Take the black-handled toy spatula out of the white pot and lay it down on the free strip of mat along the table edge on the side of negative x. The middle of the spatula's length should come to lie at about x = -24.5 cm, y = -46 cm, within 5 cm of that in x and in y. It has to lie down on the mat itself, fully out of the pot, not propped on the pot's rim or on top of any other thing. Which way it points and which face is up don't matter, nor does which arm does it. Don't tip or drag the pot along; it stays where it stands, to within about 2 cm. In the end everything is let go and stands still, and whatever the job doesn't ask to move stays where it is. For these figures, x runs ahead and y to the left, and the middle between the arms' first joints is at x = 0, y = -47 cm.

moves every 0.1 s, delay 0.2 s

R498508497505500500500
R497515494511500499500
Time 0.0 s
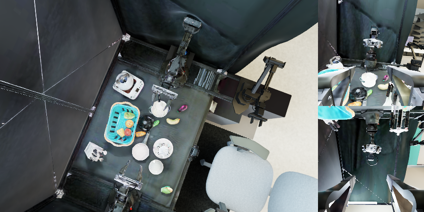C583 R496792281462501407593501462061 L466790205535495594407511535061

R495526491519500498500
R493529490524500498500
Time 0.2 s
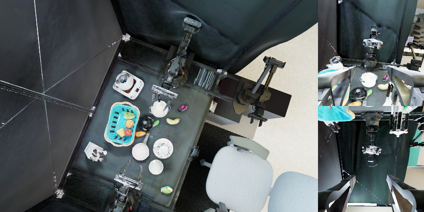C583 R495796280462508408593502462061 L466790205535495594407511535061

R492534493530499498495
R493537496533498498495
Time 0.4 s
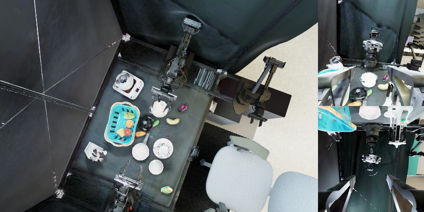C583 R495802278463522410593505463061 L466790205535495594407511535061

R494534501534497497495
R495532506534497496500
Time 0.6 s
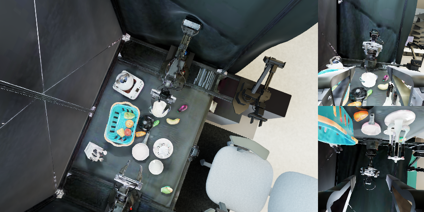C583 R494810278465541416594511467057 L466790205535495594407511535061

R496527513534496496500
R497523516534495495500
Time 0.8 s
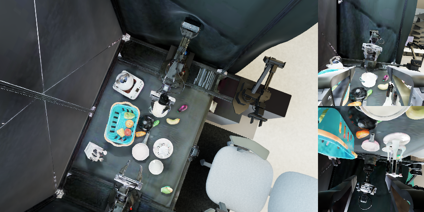C583 R494817279469560426595515472055 L466790205535495594407511535061

R498519521534495494495
R499517524534495494495
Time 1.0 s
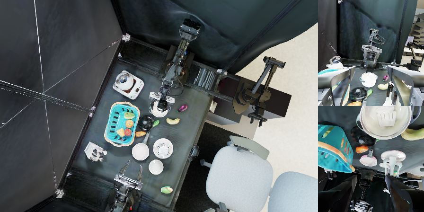C583 R494823282473576441596518480055 L466790205535495594407511535061

R501515528534495493495
R503514530533494492500
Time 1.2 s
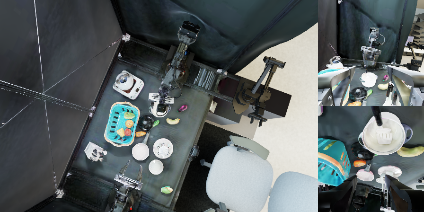C583 R494828286479589458598517487051 L466790205535495594407511535061

R503514530530494491500
R503513528528494491500
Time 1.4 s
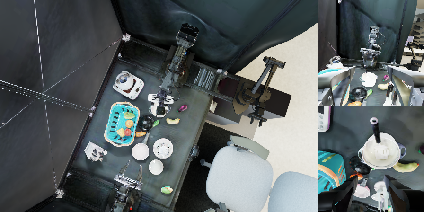C583 R495832292485596478599514494048 L466790205535495594407511535061

R501510524523496492500
R501508520519496493500
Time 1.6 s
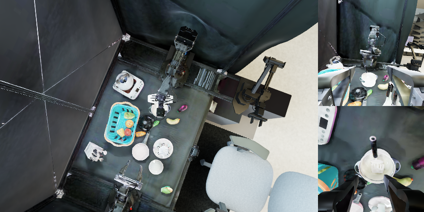C583 R497835297492600496600508501048 L466790205535495594407511535061

R500504514513497495500
R500502511510498497500
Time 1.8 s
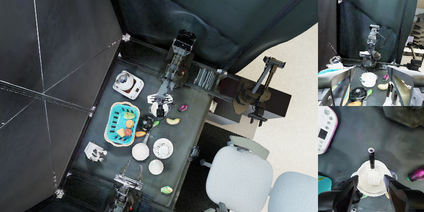C583 R497837301497600509600503504048 L466790205535495594407511535061

R498499505505499499500
R498497501
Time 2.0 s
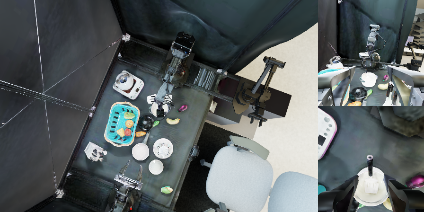C583 R498839303500599517600499505048 L466790205535495594407511535061

R497495499
R497494498
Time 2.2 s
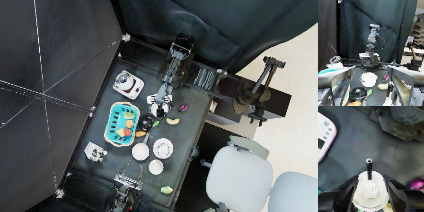C583 R498839304500598519600499505048 L466790205535495594407511535061

R497495498
R498496499
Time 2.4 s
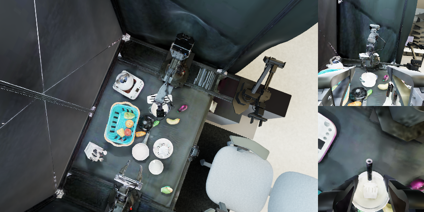C583 R498839304500598519600499506048 L466790205535495594407511535061

R499497500
R498497499
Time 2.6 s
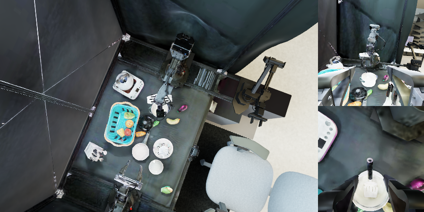C583 R498839304500598519600499506048 L466790205535495594407511535061

hold
hold
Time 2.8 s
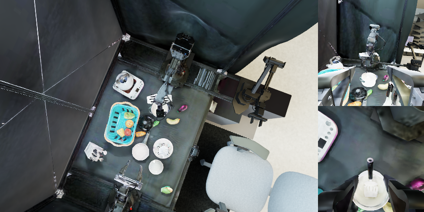C583 R497838304500598518600499506048 L466790205535495594407511535061

hold
hold
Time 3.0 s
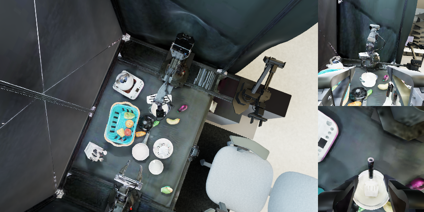C583 R497838303500598518600499506048 L466790205535495594407511535061

hold
R500510502500500500495
R501520504500500500495
R501528507500500499492
R501532508501500499495
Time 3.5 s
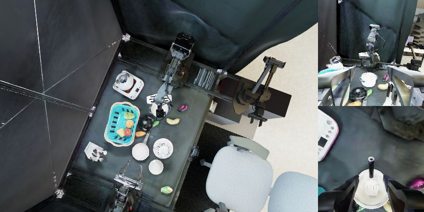C583 R497840303499599516600500506044 L466790205535495594407511535061

R501528508501501499495
R502523507
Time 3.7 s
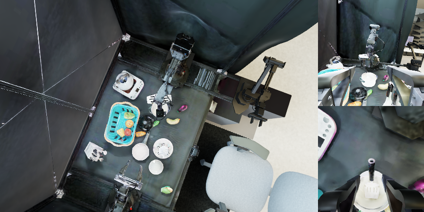C583 R497844304499599516600500506039 L466790205535495594407511535061

R503515507
R502509505
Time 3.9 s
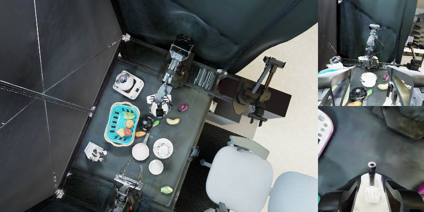C583 R497848304499599515600500506037 L466790205535495594407511535061

R502507505
R502506504
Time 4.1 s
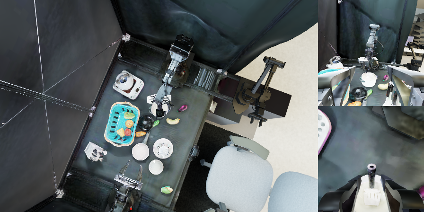C583 R497849304499599515600500506037 L466790205535495594407511535061

R502505504
R502505505
R502504504
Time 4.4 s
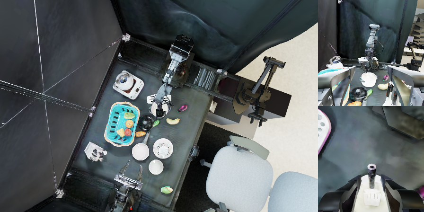C583 R497849305499599516600500506037 L466790205535495594407511535061

R501503503
hold
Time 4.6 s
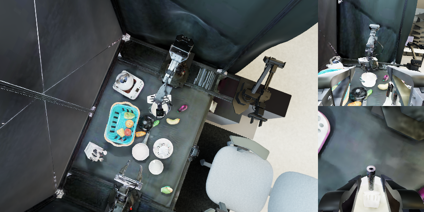C583 R497850305500599516600499506037 L466790205535495594407511535061

hold
hold
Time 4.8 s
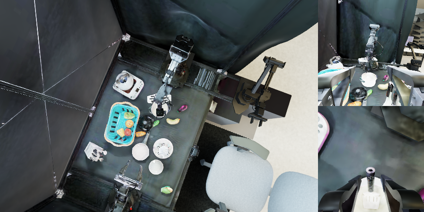C583 R497850306500599517600499506037 L466790205535495594407511535061

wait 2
R500499499500500500463
R500499499500500500463
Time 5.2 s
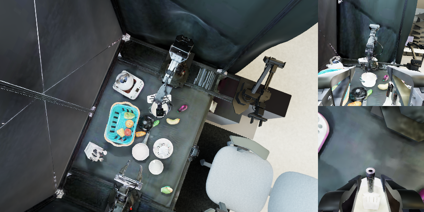C583 R497850306500599517600499506037 L466790205535495594407511535061

R500500500500500500478
R500500500500500500490
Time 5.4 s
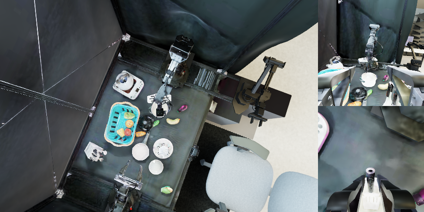C583 R497850306500599517600499506011 L466790205535495594407511535061

R500500500500500500490
R500500500500500500490
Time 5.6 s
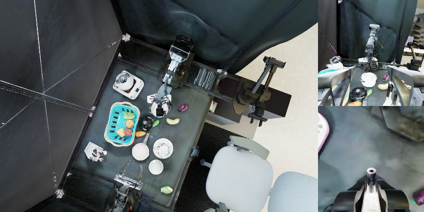C583 R497850306500599517600499506011 L466790205535495594407511535061

R501491500
R500482501
R499467501
R498457499
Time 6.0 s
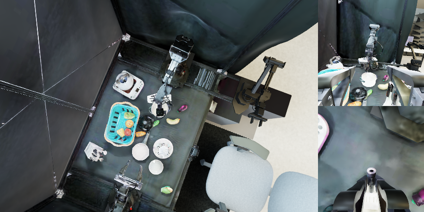C583 R498849307501598519600498506011 L466790205535495594407511535061

R498455499
R498456499
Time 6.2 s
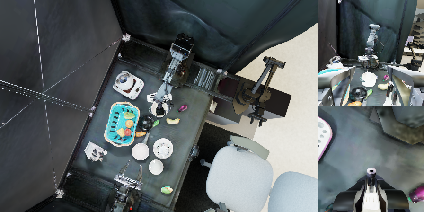C583 R498842307500598519600499505011 L466790205535495594407511535061

R498471497
R498484497
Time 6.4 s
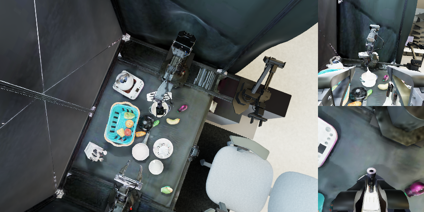C583 R497835308500598519600499505011 L466790205535495594407511535061

R499493497
R499494496
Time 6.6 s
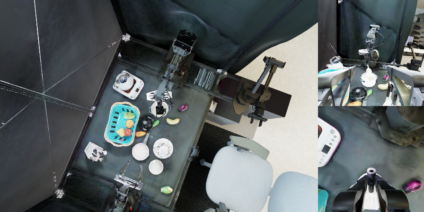C583 R497833308500598519600499505011 L466790205535495594407511535061

R499495496
R499495496
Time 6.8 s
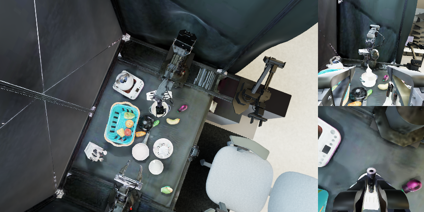C583 R497832308500598519600499505011 L466790205535495594407511535061

R499496497
R499498498
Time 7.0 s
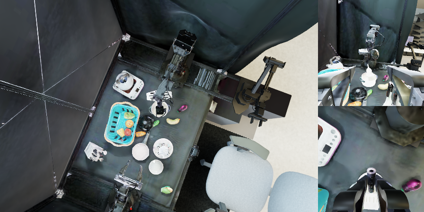C583 R497832307500598518600499505011 L466790205535495594407511535061

hold
hold
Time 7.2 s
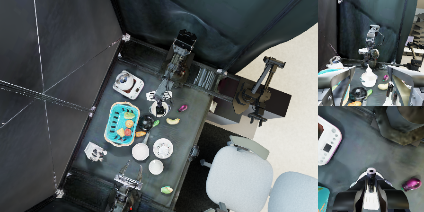C583 R497831307500599517600499506011 L466790205535495594407511535061

hold
R508500492498501500490
R515500484495502500490
R526501474492503501490
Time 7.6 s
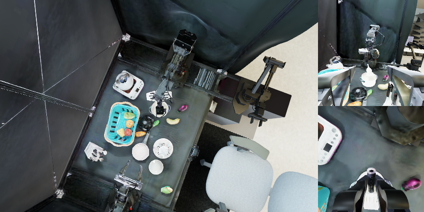C583 R497831307500599517600499505011 L466790205535495594407511535061

R533502467490503501490
R540502459487504501490
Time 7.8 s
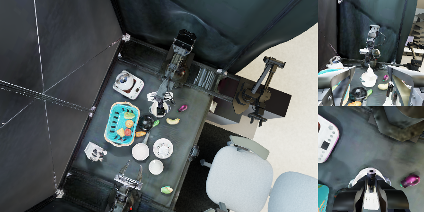C583 R501831303500599512600500502011 L466790205535495594407511535061

R545503455486505501490
R548503453486505501490
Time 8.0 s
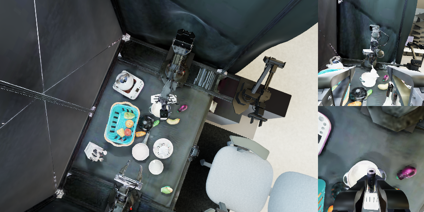C583 R507831296499600505600501499011 L466790205535495594407511535061

R548504452486504501490
R546505451485505501490
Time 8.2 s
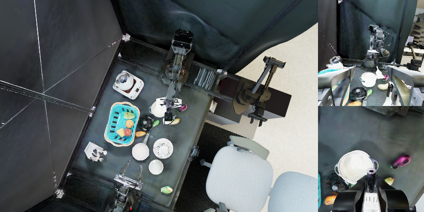C583 R515832288498600496600501495011 L466790205535495594407511535061

R544506450484505502490
R539508446485505502490
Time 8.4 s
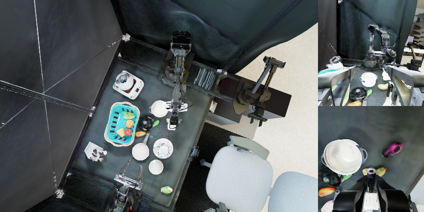C583 R524832280498599487600501491011 L466790205535495594407511535061

R536511443486504502490
R528514441489503502490
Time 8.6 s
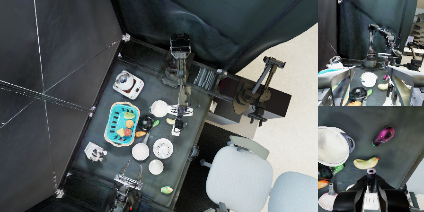C583 R531834271496597478599501486011 L466790205535495594407511535061

R522516440490502502490
R515520439491502501490
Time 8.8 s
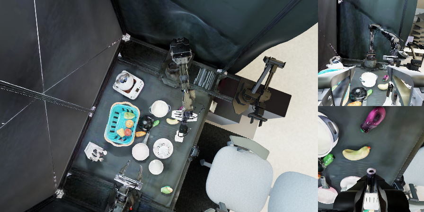C583 R536836260494596472599501483011 L466790205535495594407511535061

R513521438491503501490
R511528446491503501490
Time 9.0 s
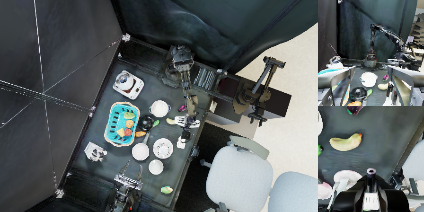C583 R538839250493594467598501481011 L466790205535495594407511535061

R511534453491502501490
R509538469494500501490
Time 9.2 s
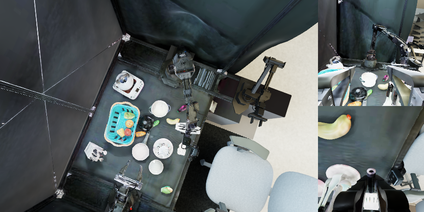C583 R539844240491592463598500478011 L466790205535495594407511535061

R508539481497499501490
R506534491
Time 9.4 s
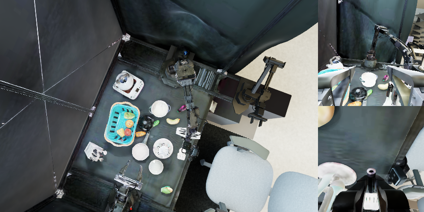C583 R540852233490591459597500477011 L466790205535495594407511535061

R506529497
R505522500
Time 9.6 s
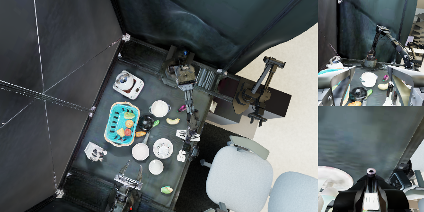C583 R540858231490591459597500477011 L466790205535495594407511535061

R505519503
R505512505
